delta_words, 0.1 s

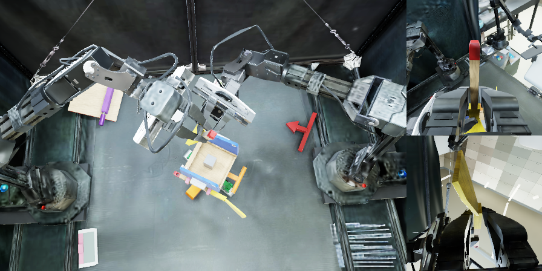R -5 594 201, -48 -5 -87, 84 26 -48, 12. L -3 513 177, 78 50 -38, -53 19 -83, 11. Camera 981, -1 95 32, 100 1 0

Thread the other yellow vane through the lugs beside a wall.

R left 1 down 1 away 2 tipaway 0 close 12 L right 0 tipaway 0 open 31
